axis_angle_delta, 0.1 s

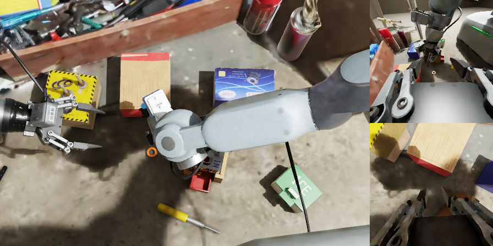R 392 90 77, 29 12 -95, 36 -93 -1, 37. L 365 213 249, -15 -89 -42, -98 17 -1, 71. Camera 110 67 1177, 26 -3 -97, -13 -99 0

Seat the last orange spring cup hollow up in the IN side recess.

right position: -2.1 1.3 -1.2; rotation: 0.02 -0.12 0.99 4.1; gripper: 3.8
left position: -0.1 0.0 0.0; rotation: 0.37 0.91 0.21 0.1; gripper: 7.0
